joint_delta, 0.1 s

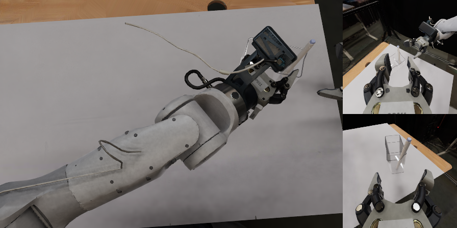R joints -42 -22 5 -60 -57 -49 -49, 453 -337 86, 46 85 -24, 88 -47 0, 90. L joints 54 -85 -24 -93 56 12 -28, 431 -212 210, 53 -79 -30, -83 -56 0, 44. Camera 167 19 921, 25 -2 -97, -8 -100 0

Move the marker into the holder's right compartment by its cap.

R498505501494505501503501 L500501499499499500498501
